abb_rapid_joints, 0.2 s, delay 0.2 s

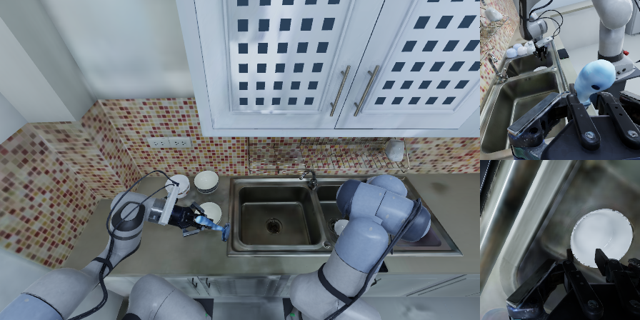R joints -24 29 -18 -128 24 155 -4, 379 -633 -17, 2 0 -100, 85 52 2, 37. L joints -29 -58 54 -162 -25 105 -64, 264 147 336, -9 -93 -36, -97 16 -16, 25. Camera -103 11 1077, 69 1 -72, 0 -100 -2
T_ROB_R: MoveAbsJ [-24.2,29.2,-18.5,-128.0,24.4,155.5,-4.4], vmax, fine, tool0;
T_ROB_R: g_MoveTo 37.5;
T_ROB_L: MoveAbsJ [-28.9,-58.2,54.0,-161.7,-24.8,104.5,-63.8], vmax, fine, tool0;
T_ROB_L: g_MoveTo 24.8;

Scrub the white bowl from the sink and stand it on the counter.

T_ROB_R: MoveAbsJ [-24.5,35.0,-18.4,-124.1,24.4,156.1,-2.4], vmax, fine, tool0;
T_ROB_R: g_MoveTo 37.7;
T_ROB_L: g_MoveTo 0.0;
